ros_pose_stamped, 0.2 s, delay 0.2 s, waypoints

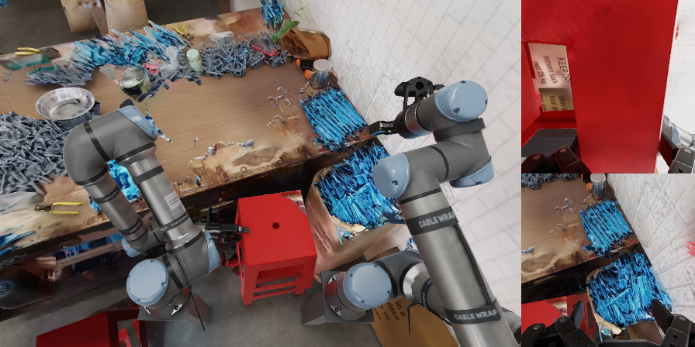R 379 -368 414, 47 -2 -88, 1 -100 3, 87. L 227 34 -38, -2 -100 0, 0 0 100, 87. Camera -152 8 1061, 51 -1 -86, 1 -100 2
right_pose: {position: {x: 0.3785, y: -0.3682, z: 0.4137}, orientation: {x: 0.971, y: 0.008, z: 0.240, w: 0.011}}
right_gripper: {position: 0.0874}
left_pose: {position: {x: 0.2270, y: 0.0335, z: -0.0378}, orientation: {x: 0.707, y: -0.009, z: -0.007, w: 0.707}}
left_gripper: {position: 0.0870}

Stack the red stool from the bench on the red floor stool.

left_pose: {position: {x: 0.2294, y: 0.0928, z: -0.0246}, orientation: {x: 0.706, y: -0.009, z: -0.009, w: 0.708}}
left_gripper: {position: 0.0876}
